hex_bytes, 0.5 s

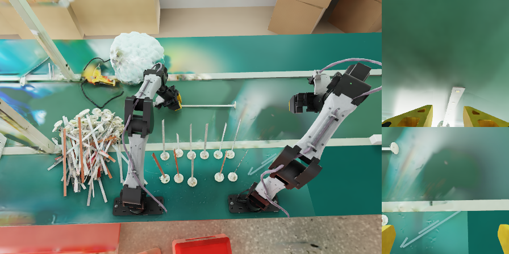R 409 684 465, -2 89 46, 100 2 1, 94. L -67 964 668, 54 84 -1, -2 2 100, 26. Camera 980, -1 87 49, 100 1 0

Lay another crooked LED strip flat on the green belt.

86C50877A8E1838579ABD7B170F54F8058F2A03B80
